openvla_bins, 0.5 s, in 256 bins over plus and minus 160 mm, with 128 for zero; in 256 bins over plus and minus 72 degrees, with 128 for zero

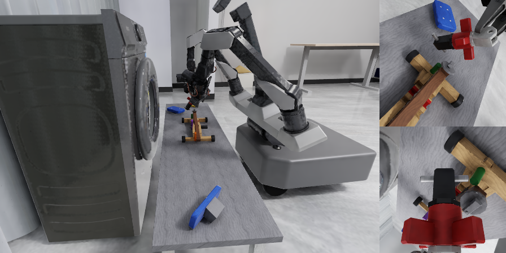R 27 -183 1277, 8 83 -56, 73 33 60, 19. L 56 -122 1126, 2 41 91, 68 -67 29, 34. Camera 770, -1 -93 -37

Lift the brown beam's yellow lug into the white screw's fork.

128 119 146 133 188 93 0 122 139 143 117 95 66 102
